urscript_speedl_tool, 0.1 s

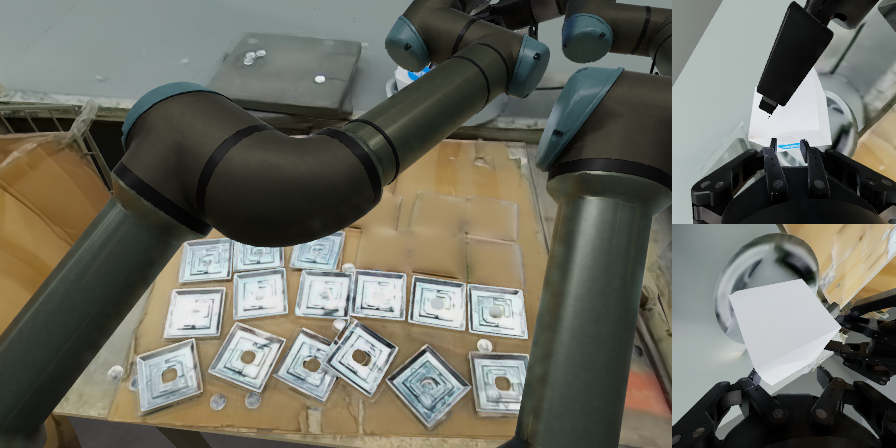R 235 521 960, -77 51 39, -63 -55 -55, 88. L 177 538 890, -1 82 57, 54 48 -69, 41. Camera 663, -2 77 64, 100 2 0

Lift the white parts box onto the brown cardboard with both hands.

speedl(in_tool([-0.026, 0.024, -0.022, 0.00, 0.00, 0.00]), a=5) # right
rq_move(0) # right
speedl(in_tool([0.020, -0.028, -0.041, 0.00, 0.00, 0.00]), a=5) # left
rq_move(135) # left
